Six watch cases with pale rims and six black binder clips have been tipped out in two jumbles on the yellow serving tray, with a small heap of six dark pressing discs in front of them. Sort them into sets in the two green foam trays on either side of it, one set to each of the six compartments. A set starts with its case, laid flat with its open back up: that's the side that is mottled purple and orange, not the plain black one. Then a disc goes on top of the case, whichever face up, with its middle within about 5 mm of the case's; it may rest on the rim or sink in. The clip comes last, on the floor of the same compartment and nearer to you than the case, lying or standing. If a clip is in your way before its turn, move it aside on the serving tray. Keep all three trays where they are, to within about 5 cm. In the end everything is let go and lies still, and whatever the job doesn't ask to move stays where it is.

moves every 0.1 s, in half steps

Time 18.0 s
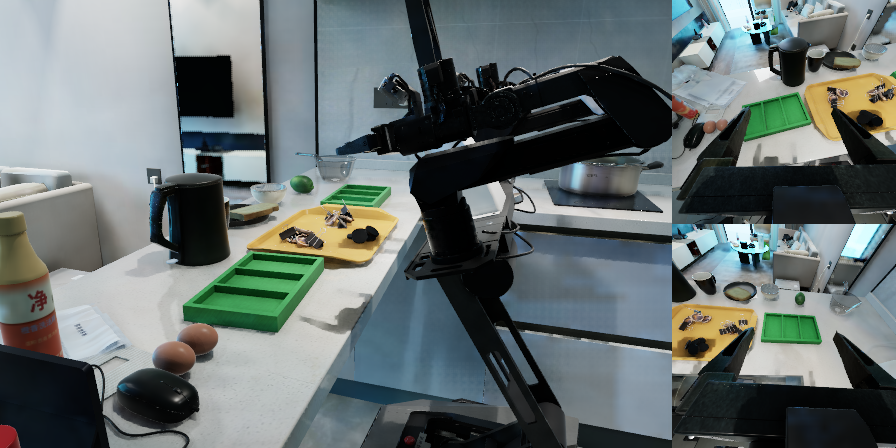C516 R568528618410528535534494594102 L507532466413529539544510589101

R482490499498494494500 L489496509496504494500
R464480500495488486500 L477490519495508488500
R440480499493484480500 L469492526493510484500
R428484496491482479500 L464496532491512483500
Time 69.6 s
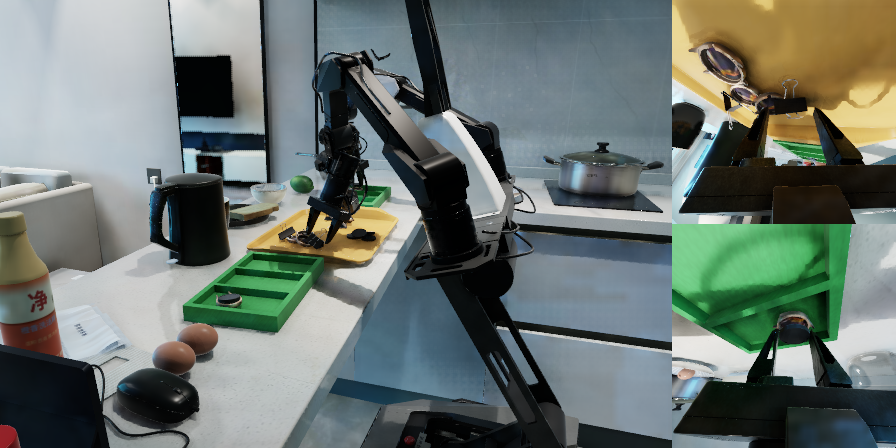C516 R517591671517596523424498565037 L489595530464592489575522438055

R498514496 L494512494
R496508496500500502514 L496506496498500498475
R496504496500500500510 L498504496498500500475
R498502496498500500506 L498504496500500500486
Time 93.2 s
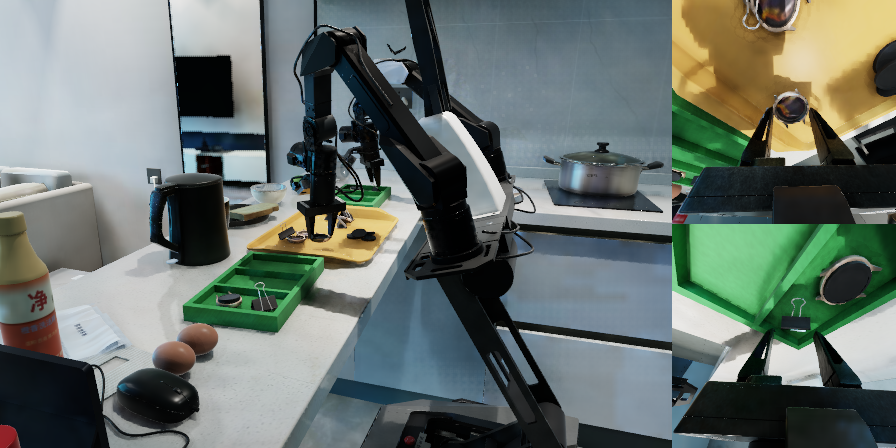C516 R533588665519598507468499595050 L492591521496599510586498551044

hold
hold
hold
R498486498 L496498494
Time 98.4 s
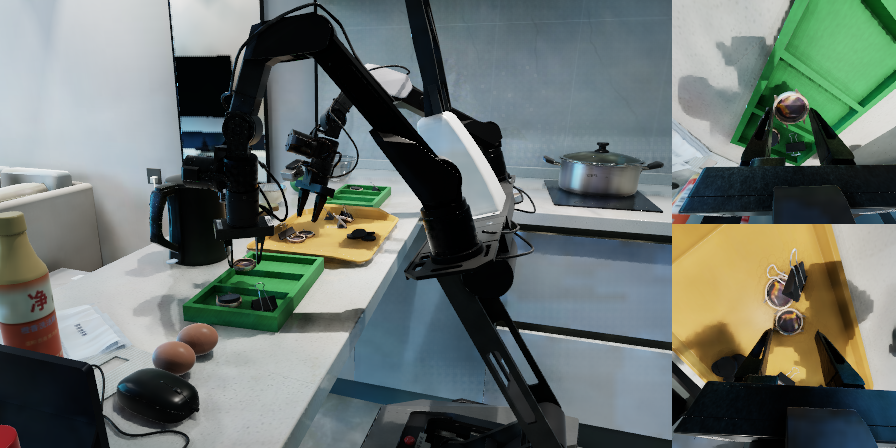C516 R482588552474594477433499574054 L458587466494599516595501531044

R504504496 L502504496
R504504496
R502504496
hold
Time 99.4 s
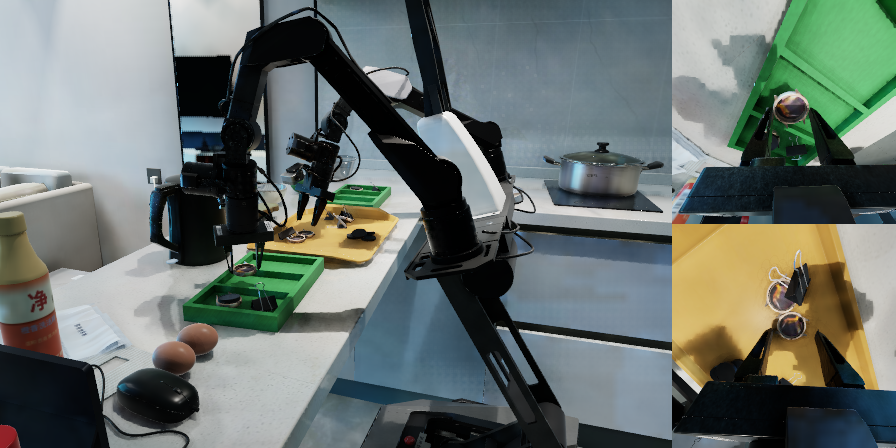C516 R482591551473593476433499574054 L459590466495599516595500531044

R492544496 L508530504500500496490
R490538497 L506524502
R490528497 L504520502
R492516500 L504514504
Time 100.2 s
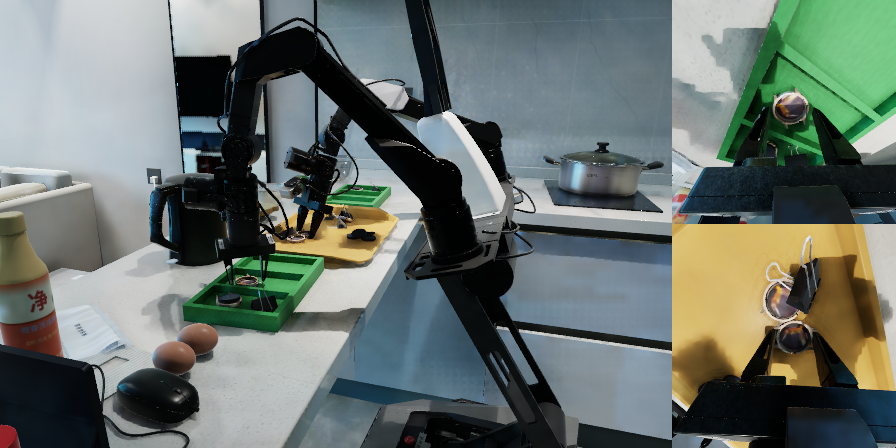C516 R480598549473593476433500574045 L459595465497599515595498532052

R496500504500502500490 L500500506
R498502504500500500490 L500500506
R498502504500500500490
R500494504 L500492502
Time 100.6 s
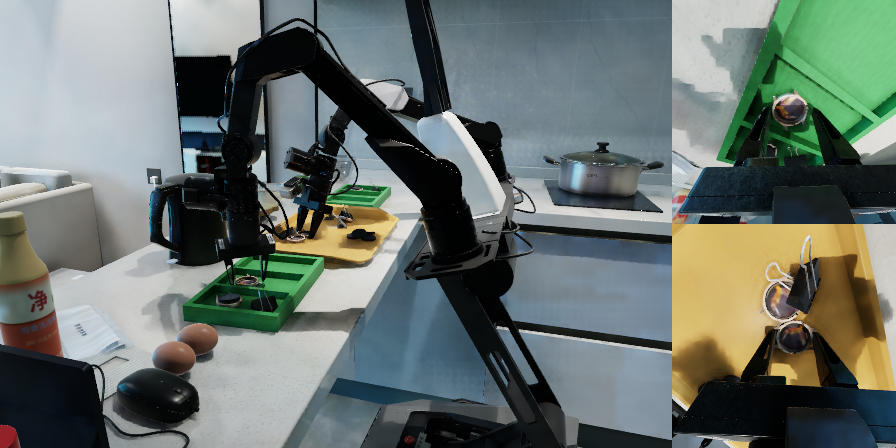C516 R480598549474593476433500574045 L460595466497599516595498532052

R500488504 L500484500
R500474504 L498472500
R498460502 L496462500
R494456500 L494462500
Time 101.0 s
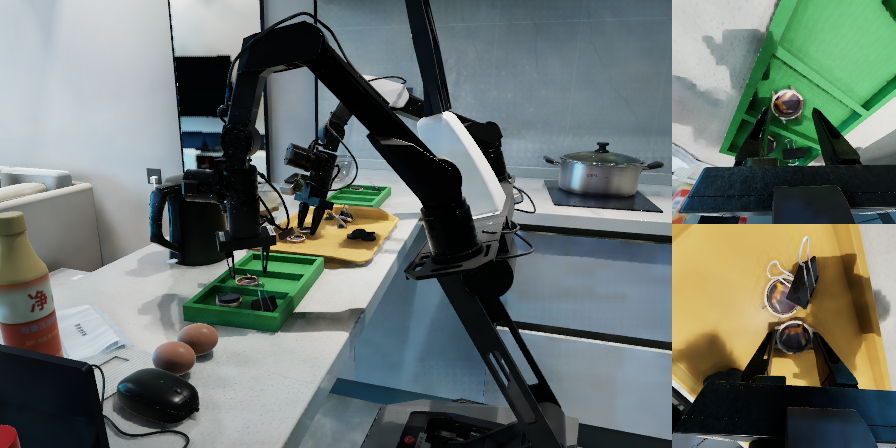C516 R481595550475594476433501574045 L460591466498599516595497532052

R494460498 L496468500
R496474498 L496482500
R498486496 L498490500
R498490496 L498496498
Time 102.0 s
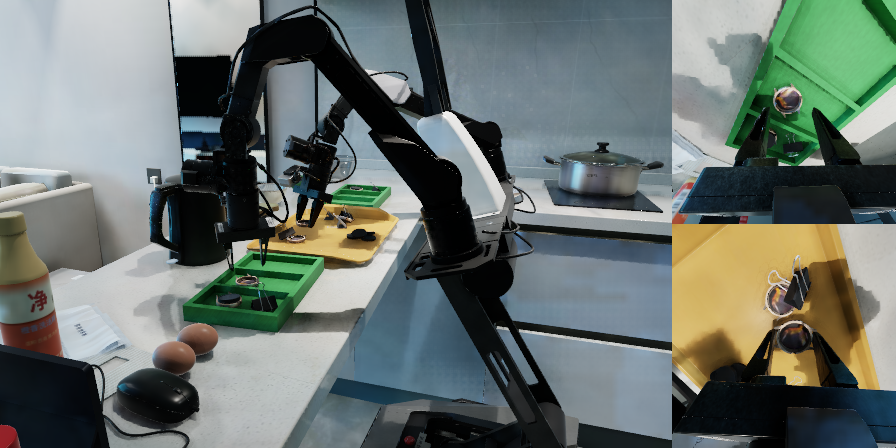C516 R480591550474594476433500574045 L460588466498599516595497531052

hold
R503498514 L509500513500504502500
R508494530 L517500525500506502500
R515488553 L532500542500512500500
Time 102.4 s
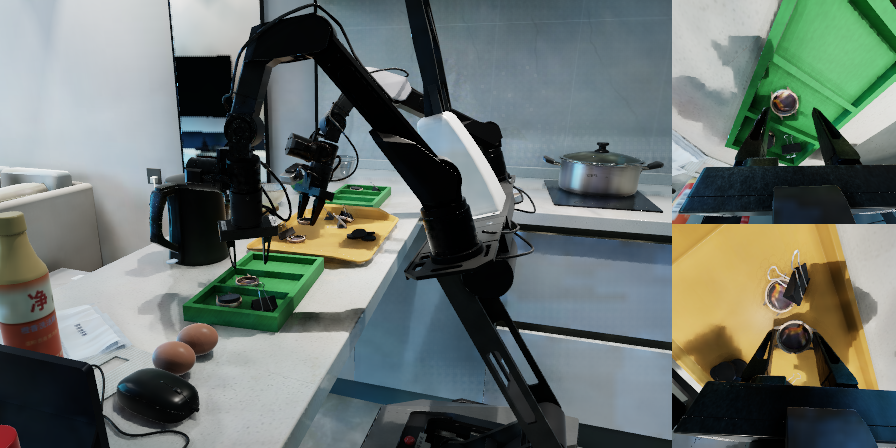C516 R482589553473593476433500574045 L461587469497599516596498529052

R516488573500504500490 L539500552500514498500
R513490561 L534500542500510498500
R513492561 L532500544500512500500
R516492567 L537500550500514500500
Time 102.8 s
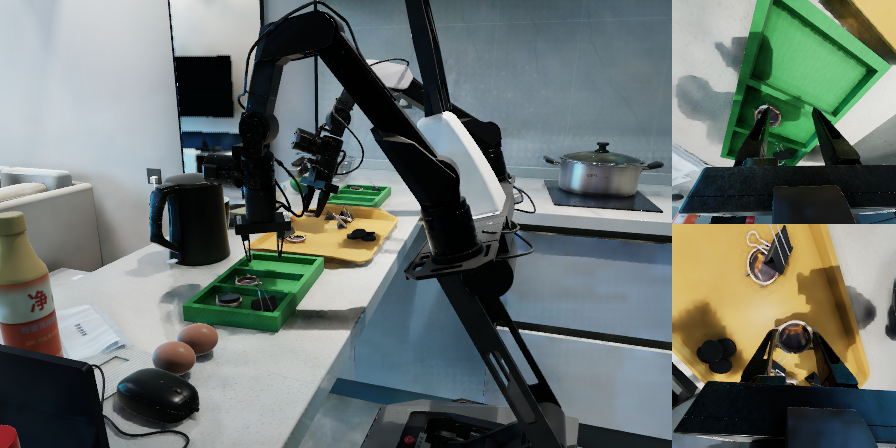C516 R485587564473593476433500575045 L467587477498599516598498521052

R520490577 L545498558500516500500
R509492555 L530500536500510500500
R511494551500504500490 L530500538500510500500
R517496561 L535500548500512500500
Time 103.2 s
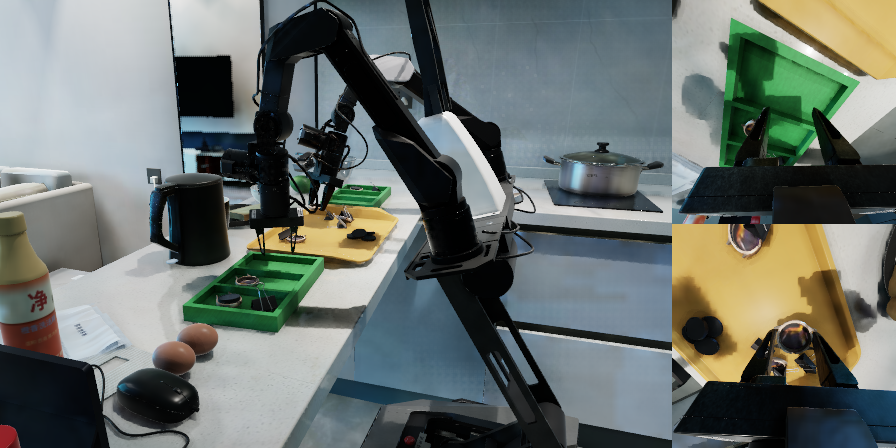C516 R488586574473593476434500575045 L473587485499599516599499514052

R522494579500504500490 L547500563502518500500
R519492585500506500490 L547500561500518500500
R522494581 L547500559500518500500
R522498579 L547500561502518500500
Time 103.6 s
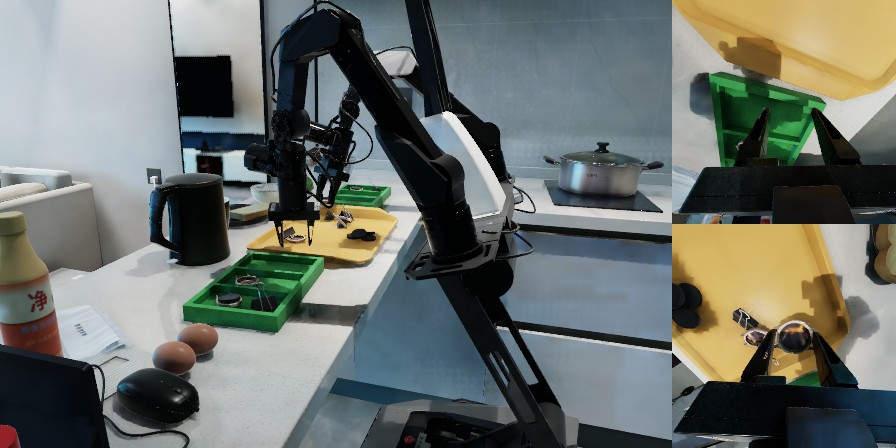C516 R492584589473594477435500576045 L481586497501599517600499502052

R511500551 L532500538500510500500
R513500553502504500490 L532500538500510500500
R517500561 L538502546500514500500
R522498581500504500490 L547502559502518500500
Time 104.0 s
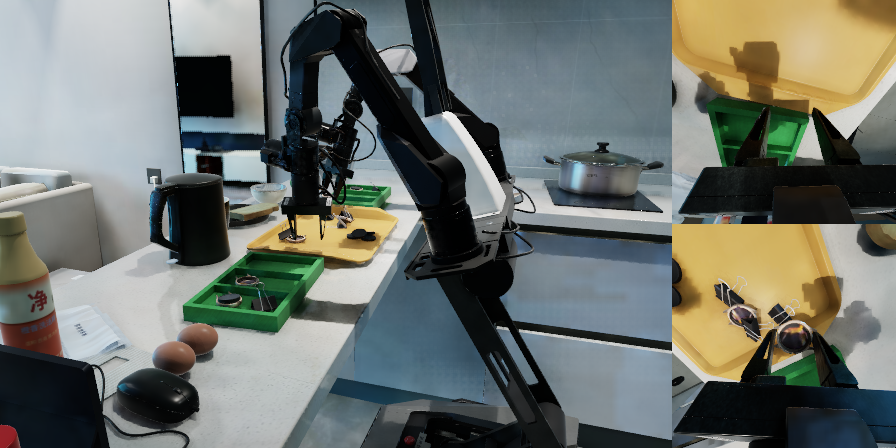C516 R494584598473594477435500576045 L486586504501598517600500496052

R511500555 L532502538500512500500
R513502553 L530502538500512500500
R519502559500502500490 L535502548500512500500
R522502581 L547502563500516500500
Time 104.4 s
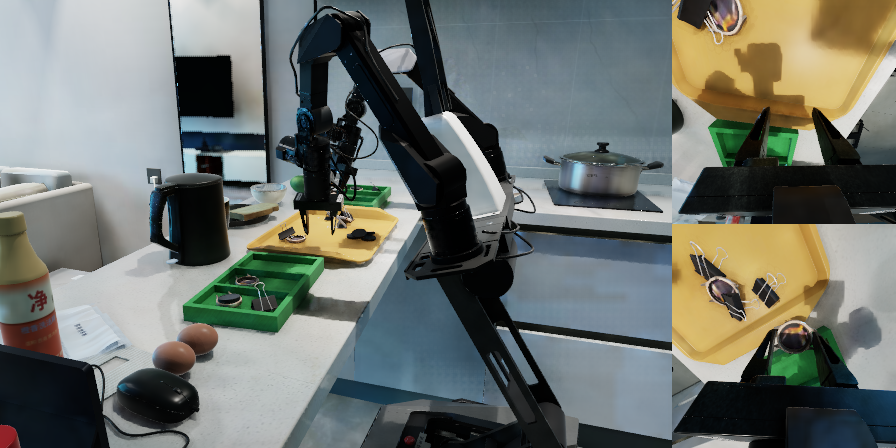C516 R498584611473594478436500577045 L493586514502598518599501486052

R522502583 L547504561500518500500
R524504581500506500490 L547502561500518500500
R526506581 L547502559500516500500
R517504551 L532502538500512500500
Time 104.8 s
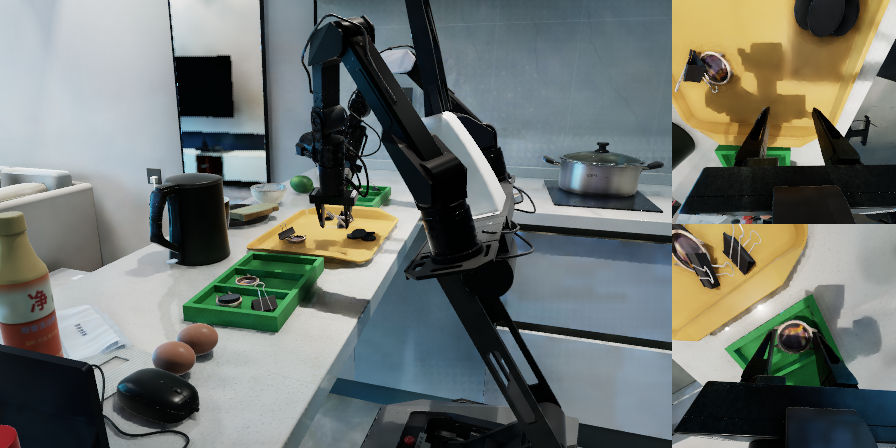C516 R502584625472594479438499579045 L501585524504598518597501476052

R517506551 L530504538500512500500
R521508559 L536504544500512502500
R524510579500506498490 L543504556502516500500
R517510553500506498490 L530504536500510500500
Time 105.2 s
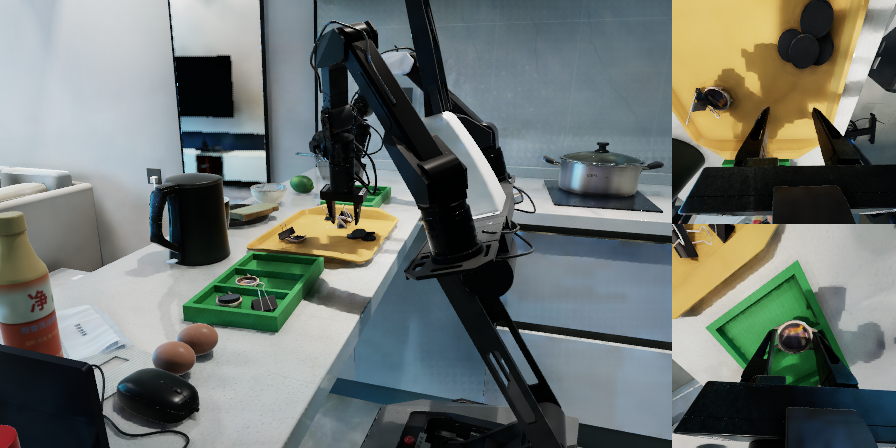C516 R505585636472594479439499579045 L506585533504598519595502468052

R514510543 L524504529500508500500
R514508541 L526502529500508500500
R516508547 L528502532500510500500
R514508541 L523504525498508500500
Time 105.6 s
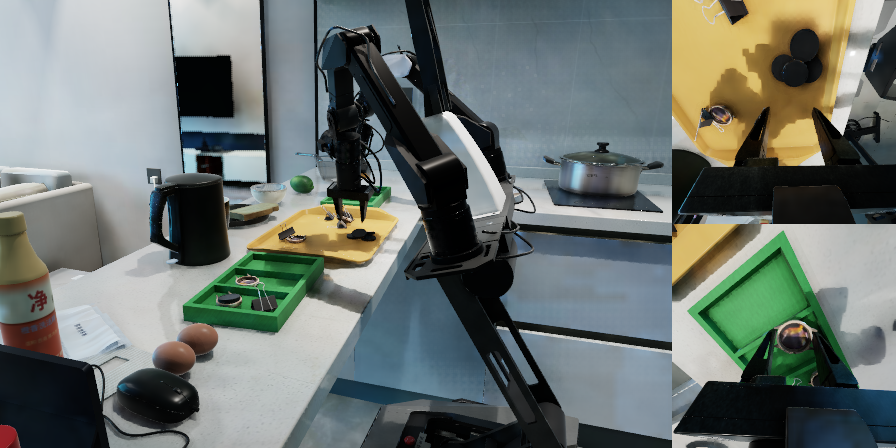C516 R507586643472594479439499579045 L510585538505598519593502463052

R510508531 L519504521498506500500
R511508525 L517504517500504502500
R509506521500502498490 L515502515
R509506519 L513502513500504500500
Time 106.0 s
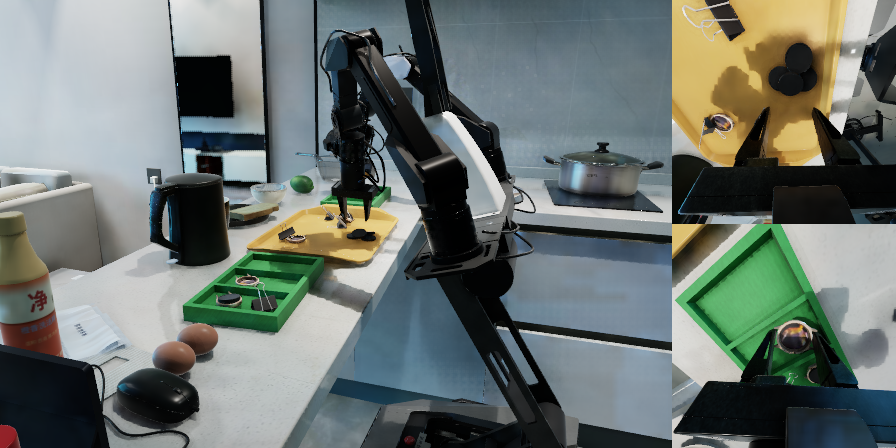C516 R508586647472594480439499580045 L513585541505598519592503461052

R507506518 L513504513
R509508519 L513504511498504500500
R507508516 L513504511
R505506510 L510502509
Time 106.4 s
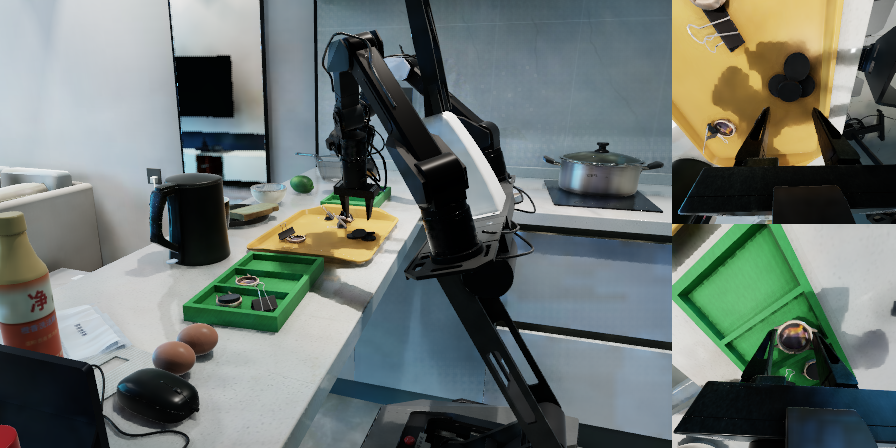C516 R509587649472594480440499580045 L514585543506598519591503459052

R504504506 L508504502
R504504504 L506504500
R504504502 L504504500
R504504502 L506504498
R504504502 L506504500
R504504502 L504502500
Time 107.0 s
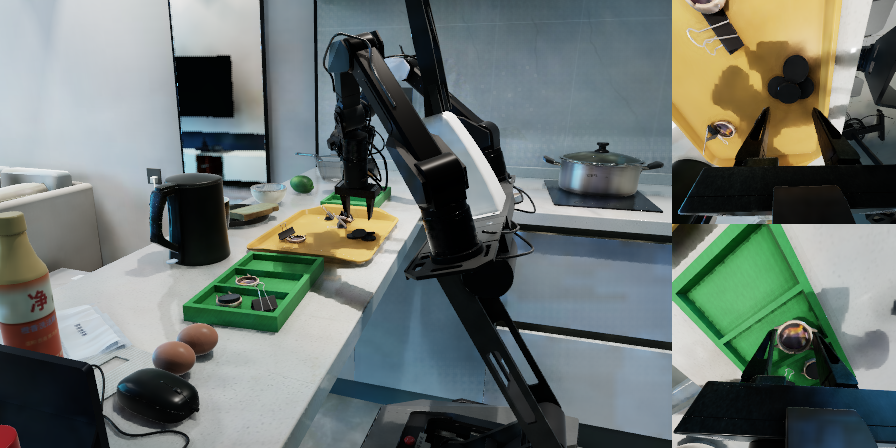C516 R509587650472594480440499580045 L515586543506598518591503459052

R502502502
hold
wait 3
R500506498494500498490 L498514502
R500510496490500493490 L494528506500502502500
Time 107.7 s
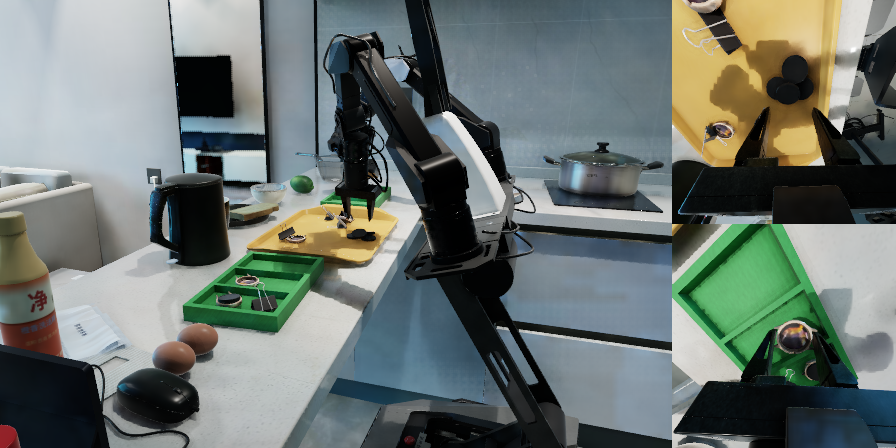C516 R509587649474594477440502580045 L515587544506598518591503459052

R502526498490500491490 L498540506
R500534498492498494490 L500544504
R502536498 L498536504
R500530496 L496528502
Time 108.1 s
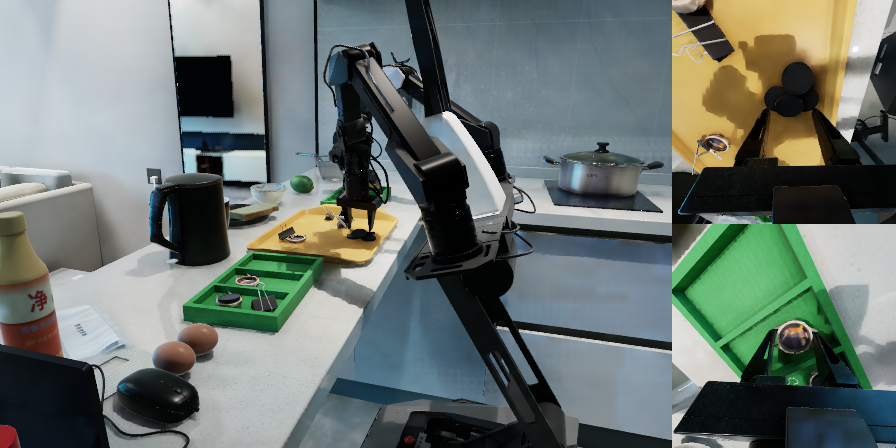C516 R510593649478594473439508579045 L515594545505598518591503458052

R498520498 L496518502
R498512498 L496510502
R498506498500500500514 L496504502502500500476
R498502498500500500508 L494502502502500500476
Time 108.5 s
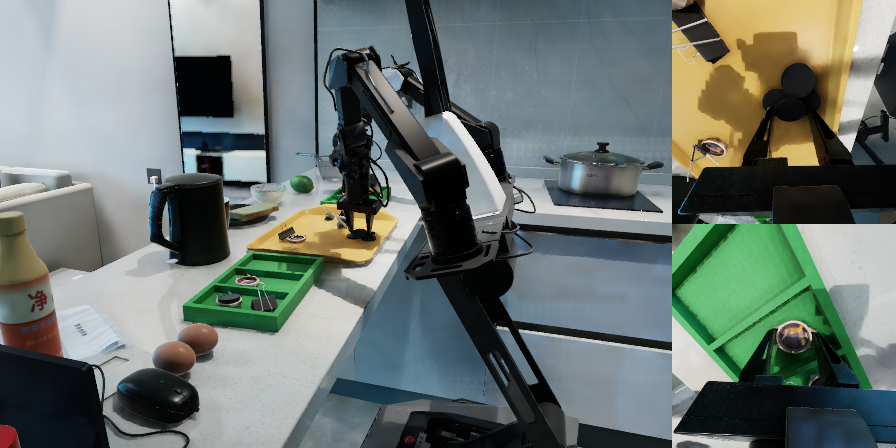C516 R509595649477593473439508579051 L515596545505598518591503458039

L494502500502500500487
R500504498 L494502500500500500491
R500504498 L496500500500500500491
L496502498500500500491
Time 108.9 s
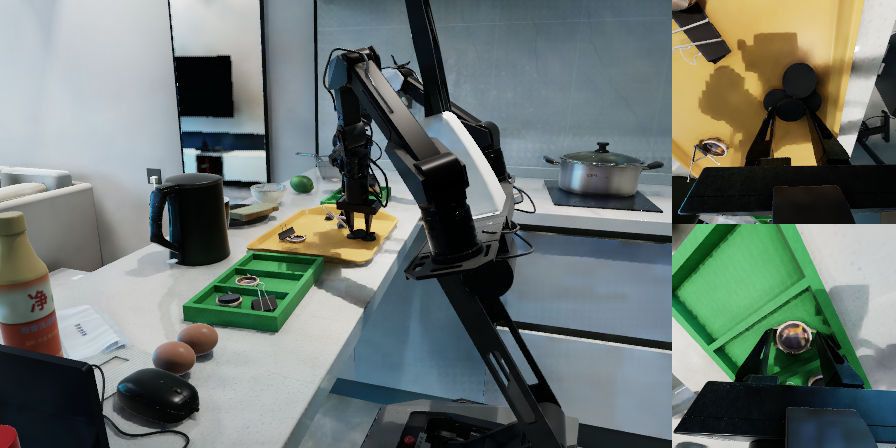C516 R509595649477593473439508579053 L515596546505598518591503458038

R500494500 L496494498
R500486500 L498486498
R500474500 L498472500
R500462500 L500462502
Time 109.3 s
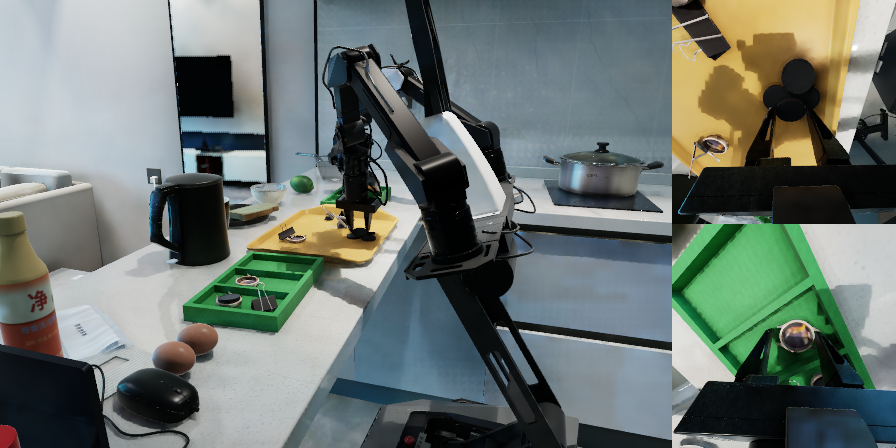C516 R510593649478593472439509579053 L515594544506598517591502458038

R498458502 L500460506
R496460502 L500464506
R498476502 L502476506
R498486502 L504486506
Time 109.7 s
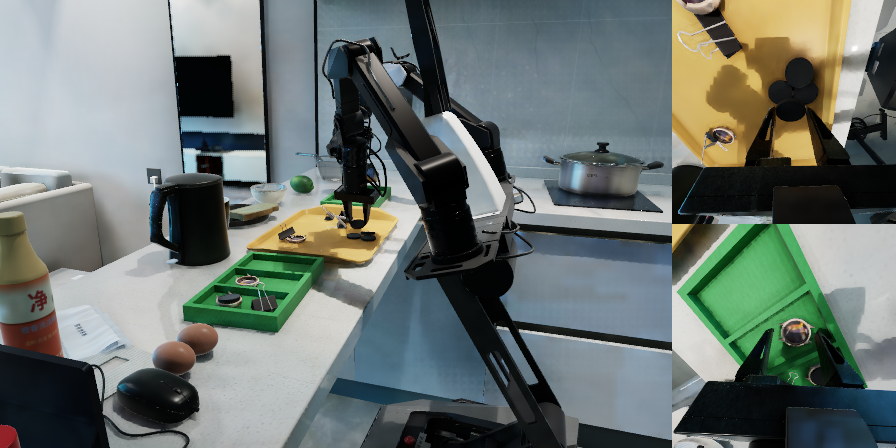C516 R510589649477593472439509579053 L514589545505598518591503458037

R498492502 L504494504
R500492502 L504494502
R500492502 L504494502
R500494500 L504494502
R500494502 L504496502
R500496502
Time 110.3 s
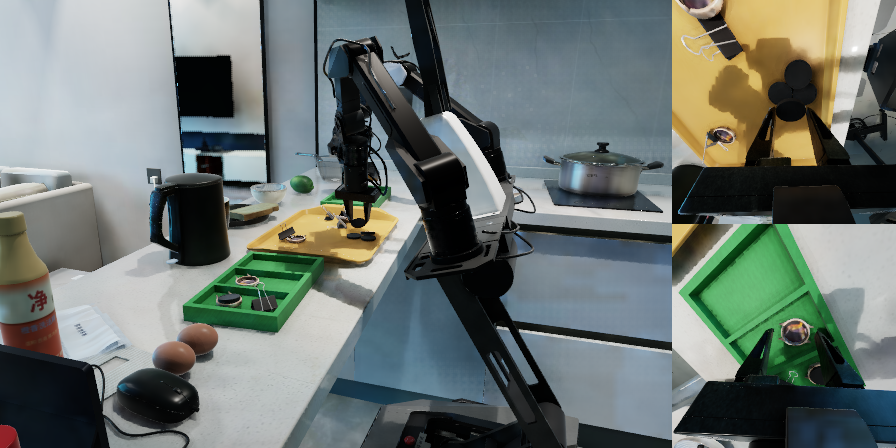C516 R510588649477593472439509579053 L515588545505598518591503458037

hold
R501498484502498500500 L491496487498498500490
R504500468 L481494473496496500490
R505498442502496498500 L466492454494494500490
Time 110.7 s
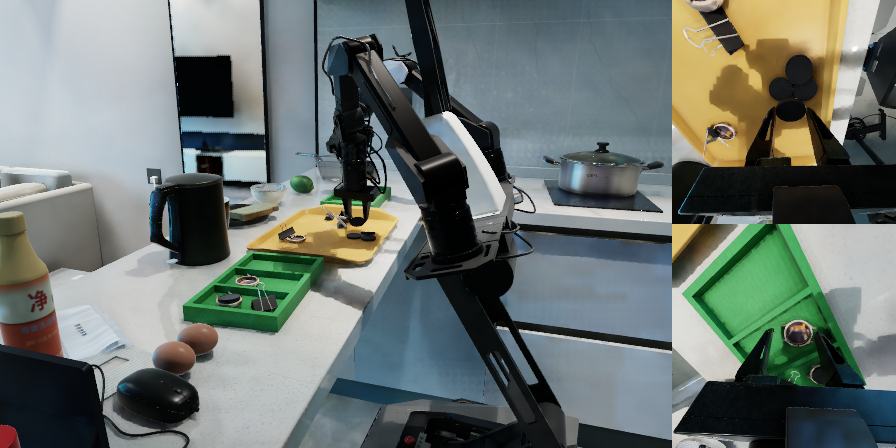C516 R510587646477594474439507579053 L513587543505598517591503459037

R506500424502494496500 L455494438492492500490
R504500434500492496500 L463496448494494500490
R503500436500492498500 L465496448492494500490
R506500432502494498500 L463496442492492500490
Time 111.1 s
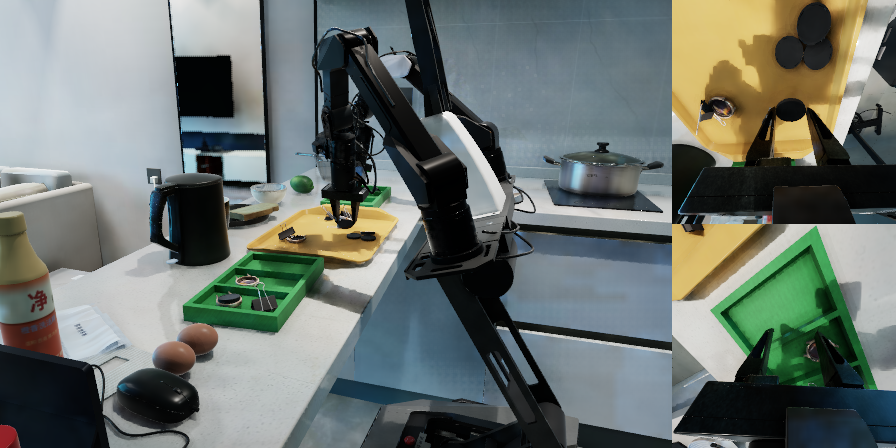C516 R511587634481595474437508577053 L505586533504599513593501463037

R508500418502492496500 L456494432490492499490
R503498442500494498500 L469496452494494500490
R503500442500494498500 L468496454494494500490
R506500434502494498500 L465496444492494500490
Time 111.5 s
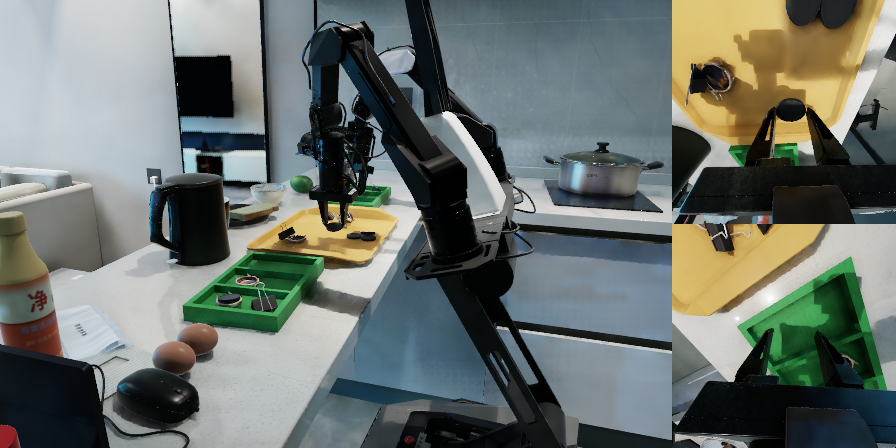C516 R513587623484595475435508575053 L499585523503600508594500466037

R509500416502492498500 L454494433492490502490
R505498442500494498500 L468496454494494500490
R505498444500494498500 L471498452494494500490
R508500434502494498500 L465498444492494500490
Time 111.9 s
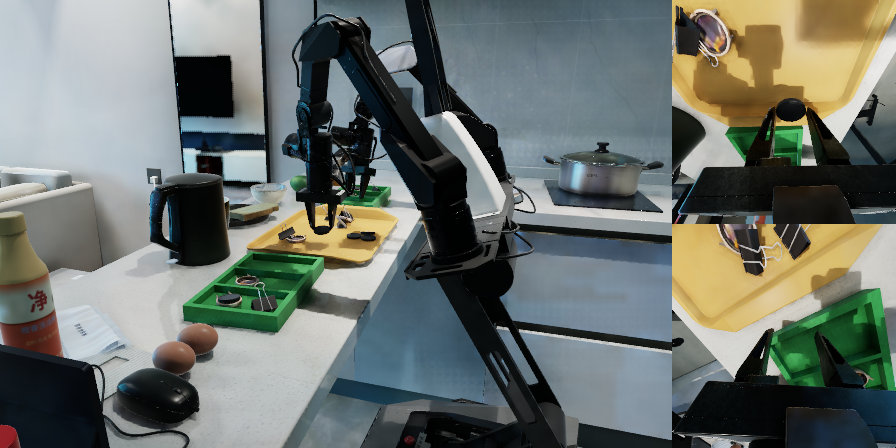C516 R514587611486596476433509574053 L492584513502600504595499470037

R509500416500490498500 L454496433492490502490
R505500442500492498500 L468498454494494502490
R505500444500494498500 L471498452494494500490
R508500434502496498500 L465498442492494500490
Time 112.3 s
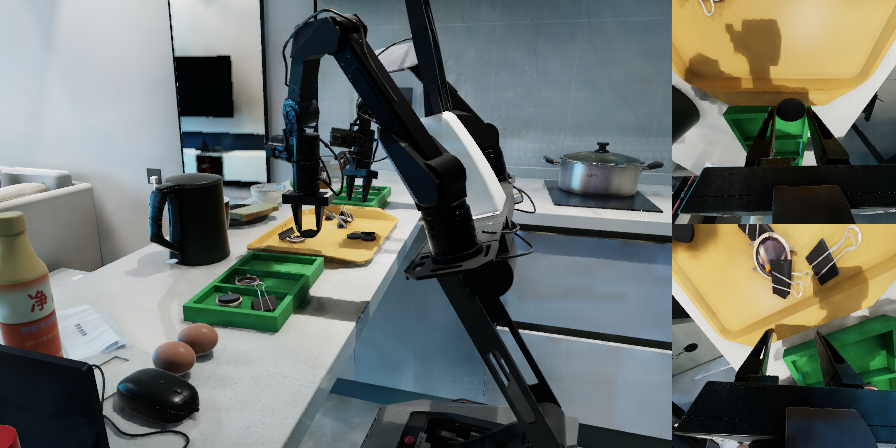C516 R515587599489596476431510571053 L485583504501600500596499474037

R509500416502492498500 L454498431492490502490
R505498442500492498500 L468498454496492502490
R505500442500492498500 L470498454494492502490
R510502434500496496500 L463498446492494502490
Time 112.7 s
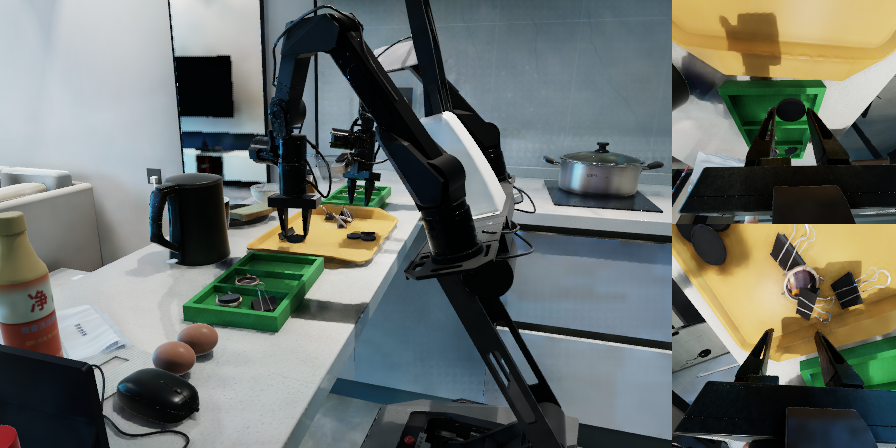C516 R516587588491597477429510569053 L479583494501600495598498478037

R513502417500492496500 L454498433492492502490
R509504444500492496500 L466498456496492502490
R507504444500492496500 L466498454494492502490
R508504434502494496500 L461498446494494502490
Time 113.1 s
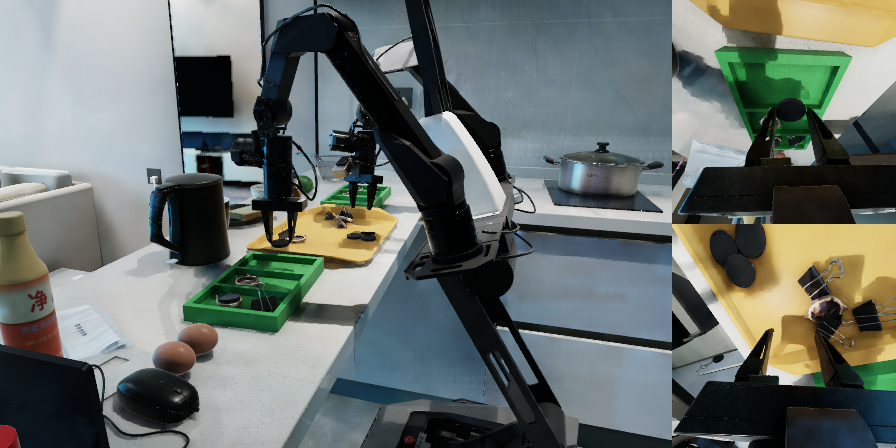C516 R518587576494597477427511567053 L472582485500600491598499482037

R513502417500492496500 L452500433492490504490
R511502441500492496500 L468502454494492502490
R509504450500494498500 L474504461494494500490
R507504452502496498500 L474504461494496500490
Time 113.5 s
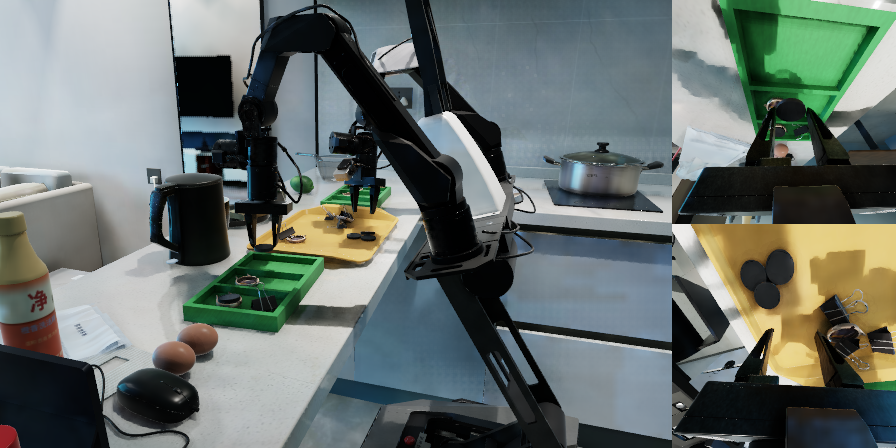C516 R519587565496597478425512565053 L465581476499599487599500486037

R509504450500494498500 L472502458496494502490
R508504458500494496500 L478502465496496502490
R506502468 L484502471
R504504472 L487504477498498500490
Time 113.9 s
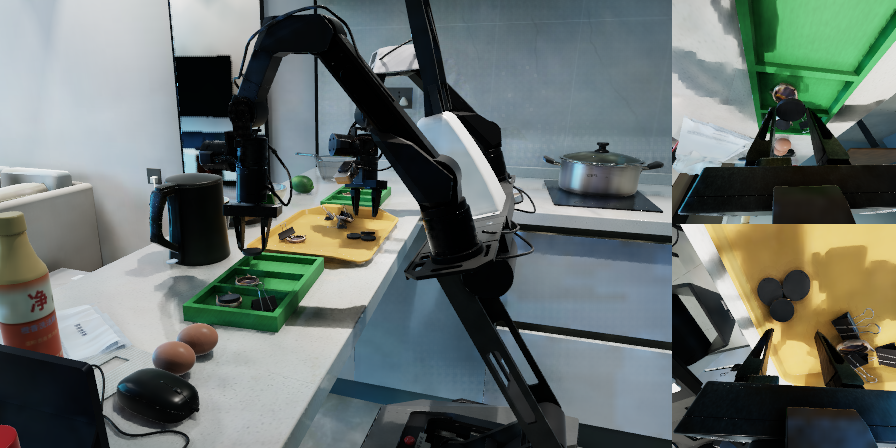C516 R520587559498597478423513563053 L461581470497599485599501488037

R505504476 L489504481
R505504480 L489504483498498500490
R505502480502498498500 L489504483
R505502480 L491504483498498498490
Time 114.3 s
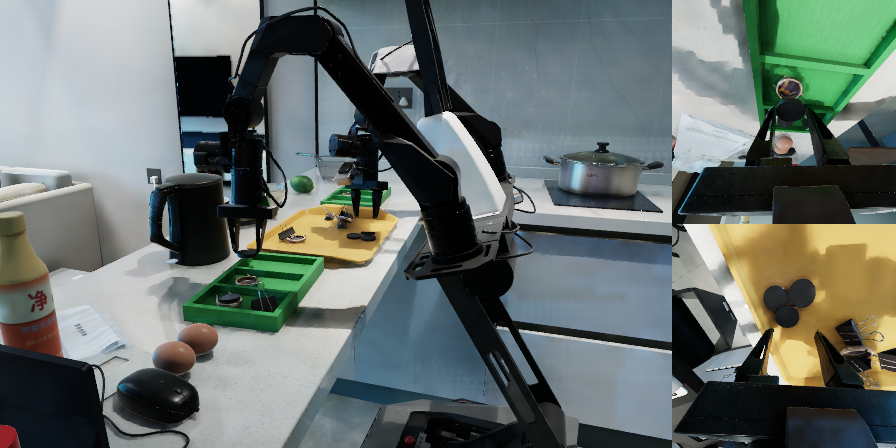C516 R520587555499598478423513563053 L459581468497599484599501489037

R505504478500496498500 L491504481496496498490
R505504486 L495504488
R504504492 L496504492
R504502496 L498502496
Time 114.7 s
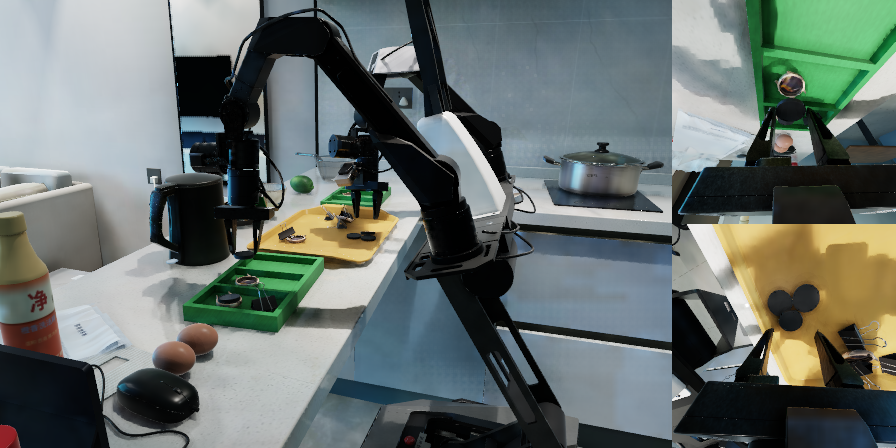C516 R520587554499598478423513562053 L458581466498598483600500490037

R504502496 L498502496
R504502496 L500504496
R504502496 L500504496
R504502496 L500502496
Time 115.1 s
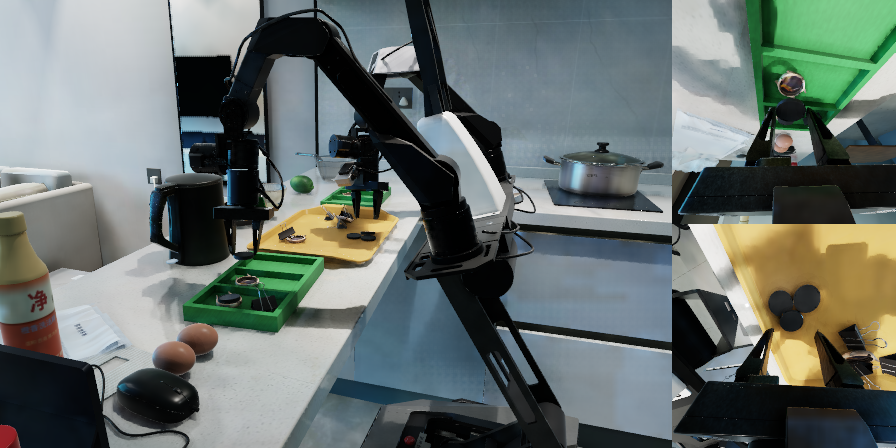C516 R520587554499598478422513562053 L458582466498598483600500491037

R502502498
hold
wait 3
R502516500 L504514500506502500490
R504530502 L508528502512502503490
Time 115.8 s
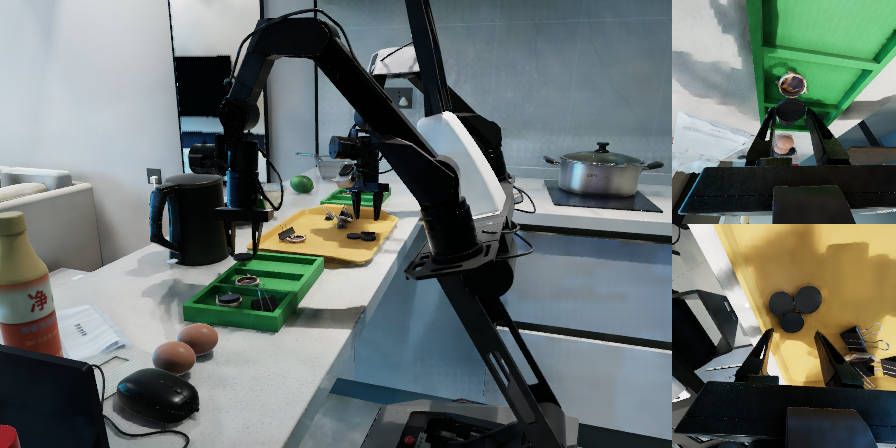C516 R520589553499598478422513561053 L458583466497599485599501490037

R502540498 L510540501508498500490
R504542496 L510544499504498498490
R498534496 L508540502
R496526498 L506532502
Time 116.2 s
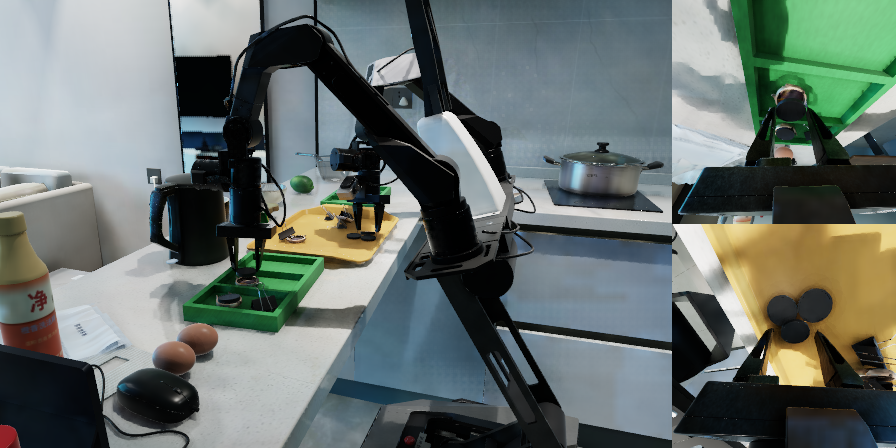C516 R521596552500598478422514561053 L459590466497599488600502490037

R494516500 L504520502
R494510500 L504512504
R494504502500502502476 L504506502500500500514
R494502502500502502476 L502502502500500500509
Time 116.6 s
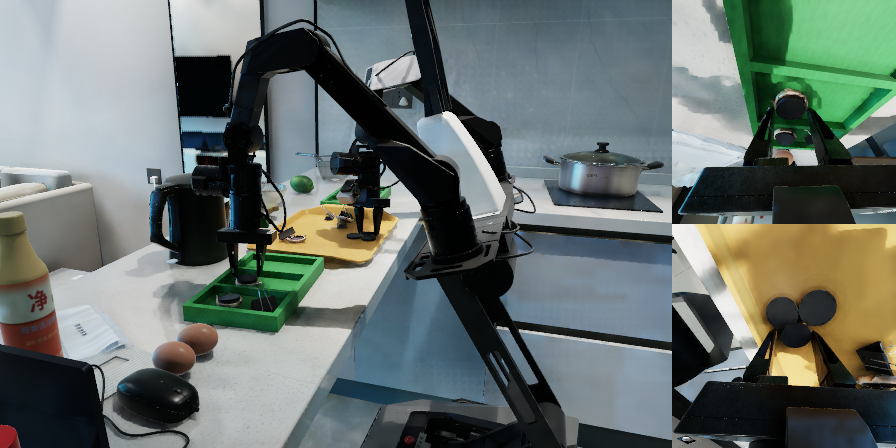C516 R521597551500598478422514561040 L459592466497599488600502490043

R496502502500500502486 L504502502500500498505
R496500502500500502492 L504500504
R496500502500502502492 L502500504
R496500502500500500492
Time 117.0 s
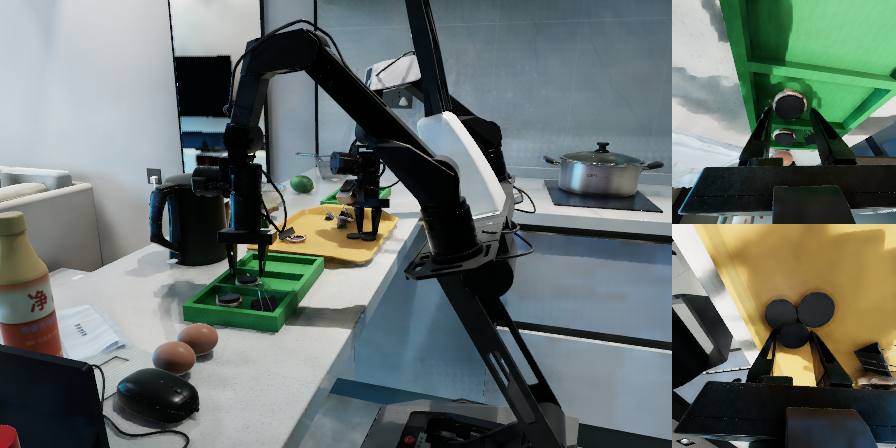C516 R521597551499598478422513561038 L460593466498599487600501490046

R496492502 L500492502
R500484502 L500484502
R500472500 L498472502
R496462500 L496462502
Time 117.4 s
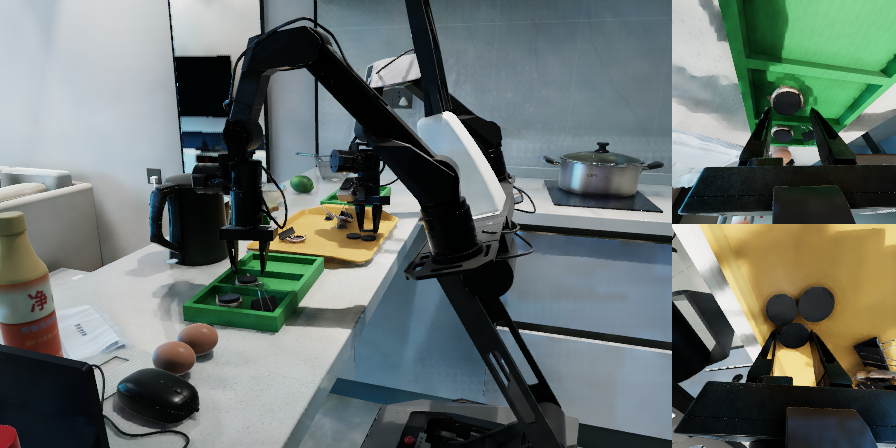C516 R521595552501598479422514561038 L460590466499599487600500490046

R494460498 L494462502
R496464496 L494466502
R500478496 L496480502
R500490496 L496490502
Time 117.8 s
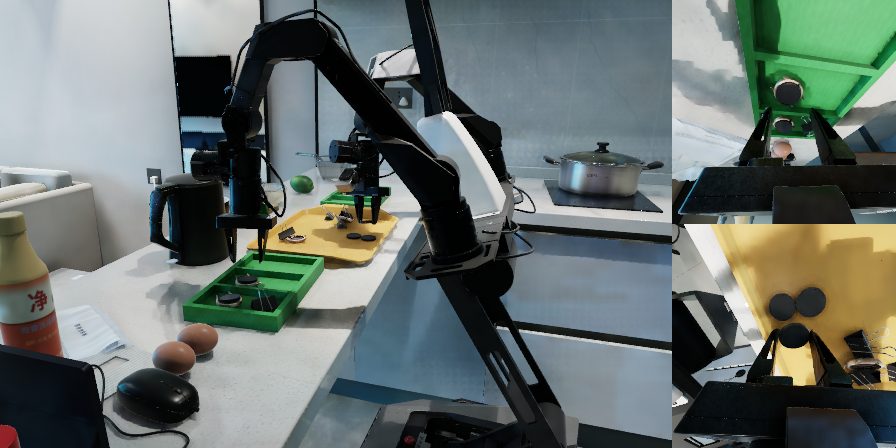C516 R521590552500598478422514561038 L460585466498599487600500490046

R500496498
R500496498
R502496498
R502496498
R500496496
R500498498
hold
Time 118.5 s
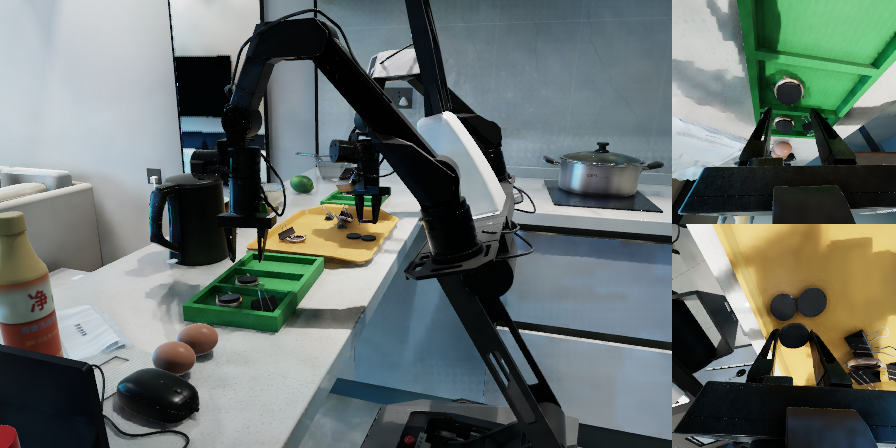C516 R521590552500598479422514561038 L460585466498599487600501490046

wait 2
R497496516 L503498512504498500500
R496494532502502500490 L505496524508494500500
R491492558506502498490 L506494540510492501500
R492492576508502496490 L508492546510492499500
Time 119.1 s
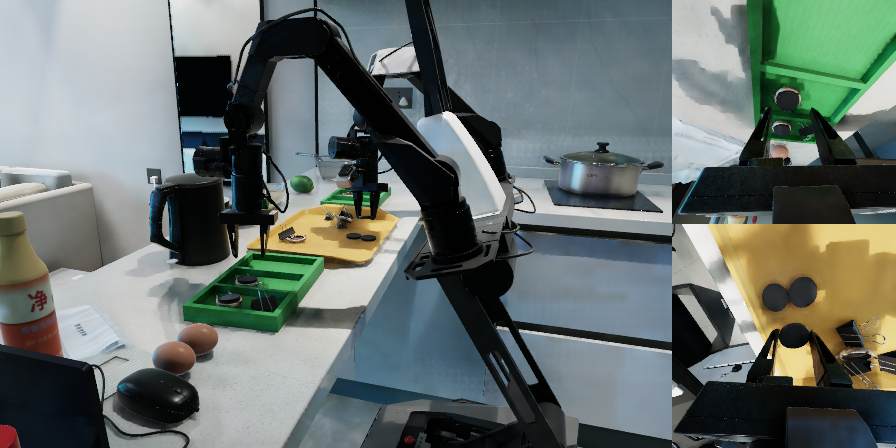C516 R520588558500598480422512561038 L460584471499600492600501496046

R493494564506502498490 L506494540508494498500
R493492564506502498490 L504494540510494501500
R494492572506502496490 L506496546512492499500
R491492584508504496490 L505494552512492499500
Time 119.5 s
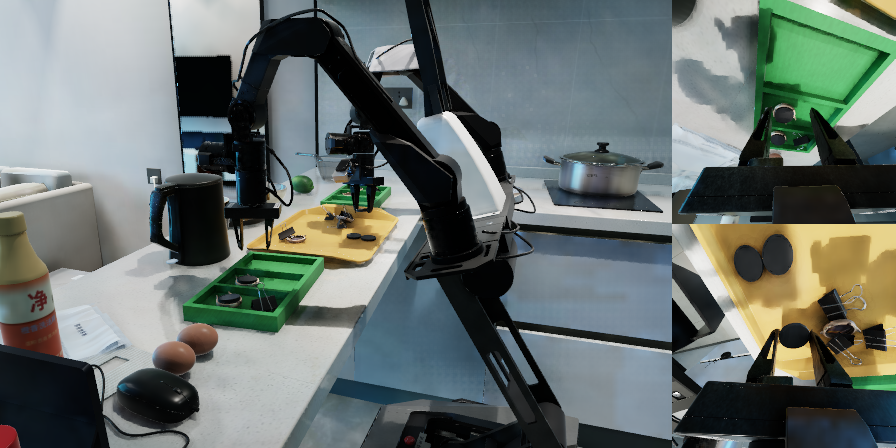C516 R518586571501599485422511562038 L461583479499600500600501502046

R493494560506504498490 L504496536508494498500
R493494556506502498490 L506498538508494498505
R494494566506500496490 L507500548512490497505
R492494582508504496490 L509500561514490497500
